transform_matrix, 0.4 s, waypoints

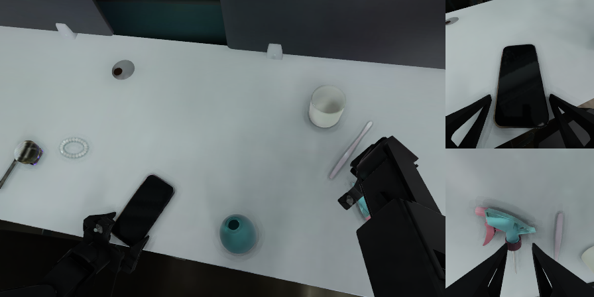R 589 -330 43, 5 -4 -100, 70 72 1, 40. L 436 210 17, 72 -30 -62, -44 -89 -8, 98. Camera 326 -126 830, 37 16 -92, 13 -98 -12
right matrix: -0.715 0.697 0.054 0.589 0.696 0.717 -0.037 -0.330 -0.065 0.011 -0.998 0.043; gripper: 0.040
left matrix: 0.534 -0.442 0.721 0.436 -0.333 -0.894 -0.301 0.210 0.777 -0.079 -0.624 0.017; gripper: 0.098

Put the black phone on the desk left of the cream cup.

right matrix: -0.709 0.704 0.029 0.582 0.704 0.710 -0.025 -0.335 -0.038 0.003 -0.999 0.024
left matrix: 0.568 -0.422 0.707 0.439 -0.261 -0.906 -0.332 0.218 0.781 0.004 -0.625 0.011; gripper: 0.100
